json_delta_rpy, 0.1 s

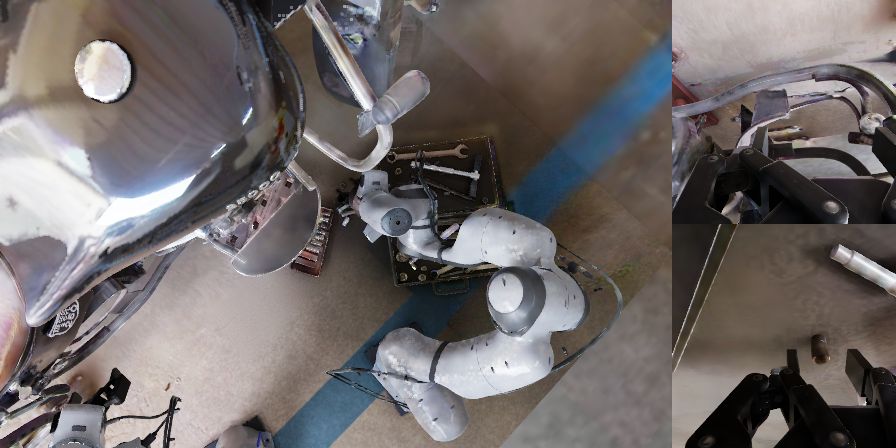R 495 -364 12, 48 8 -87, -19 98 -2, 47. L 348 323 367, 47 1 -88, -2 100 0, 88. Camera 314 -201 1399, 8 -6 -100, -50 -87 1

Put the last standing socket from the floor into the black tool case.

{"right": {"position": {"x": 0.7, "y": 0.1, "z": -2.8}}}
